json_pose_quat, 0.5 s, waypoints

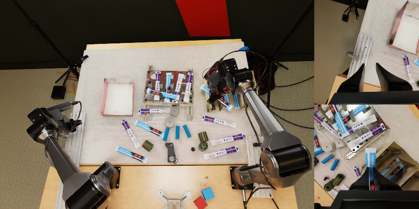R 343 -182 145, 23 20 -95, 76 -65 5, 8. L 196 445 151, 30 9 -95, 31 -95 1, 28. Camera -38 -1 955, 38 8 -92, 0 -100 -8
{"right": {"position": [0.343, -0.182, 0.145], "rotation": [0.043, -0.896, -0.417, -0.149], "gripper": 0.008}, "left": {"position": [0.196, 0.445, 0.151], "rotation": [0.021, -0.974, -0.158, -0.159], "gripper": 0.028}}

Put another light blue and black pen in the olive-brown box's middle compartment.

{"right": {"position": [0.398, -0.271, 0.120], "rotation": [-0.054, -0.987, -0.114, -0.095], "gripper": 0.000}, "left": {"gripper": 0.029}}
